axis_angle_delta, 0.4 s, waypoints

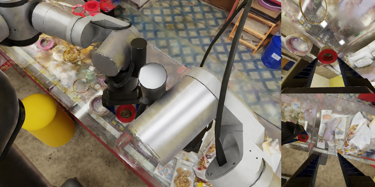R 312 -155 171, 24 7 -97, 26 -97 0, 59. L 325 21 42, -8 -8 -99, 71 -70 0, 69. Camera 151 -191 697, 35 30 -89, 65 -76 0

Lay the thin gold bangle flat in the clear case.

right position: 0.0 0.0 0.0; rotation: 0.39 -0.24 -0.89 0.1; gripper: 6.0
left position: -0.1 0.0 -0.6; rotation: -0.16 -0.82 -0.56 0.6; gripper: 5.9
